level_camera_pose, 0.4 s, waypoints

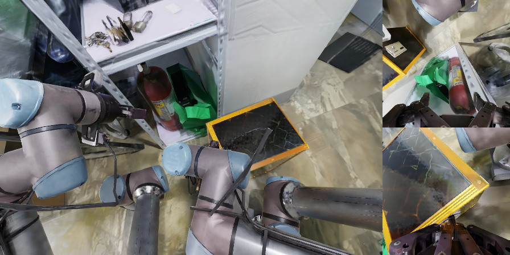R 13 651 166, 32 92 23, -29 33 -90, 0. L -254 443 281, 15 87 47, -96 1 29, 88. Camera 1048, -12 90 42, 99 14 0
R503663291532592523471533410000 L436611320515587547404501529088

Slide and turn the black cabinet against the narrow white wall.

R512663292535592520469531410000
